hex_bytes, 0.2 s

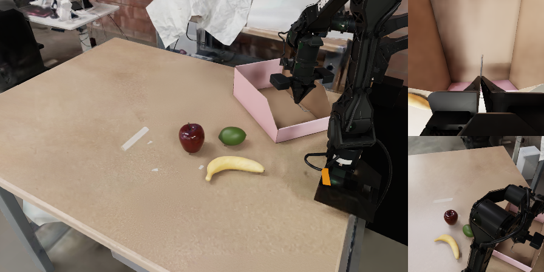R 299 521 826, 1 100 -3, 96 0 29, 2. Camera 617, 1 63 78, 100 -2 0

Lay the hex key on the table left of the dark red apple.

809803811800800800FFF
